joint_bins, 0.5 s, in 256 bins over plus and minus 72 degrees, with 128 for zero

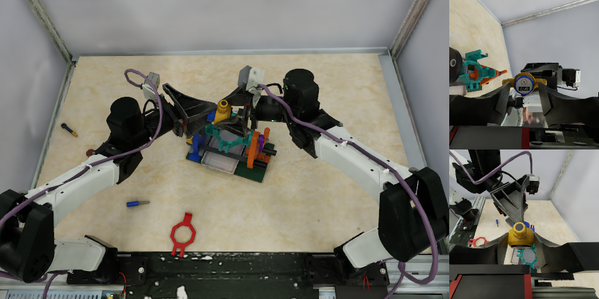R joints 29 83 58 17 -51 -14, 309 3 274, 17 98 -8, 98 -16 12, 56. L joints -25 76 42 32 29 -76, 315 33 272, 58 -81 -4, -15 -15 98, 65. Camera -167 -35 953, 49 4 -87, 1 -100 -4

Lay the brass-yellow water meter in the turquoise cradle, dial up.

128 128 128 128 127 128 42 128 128 128 128 127 128 0
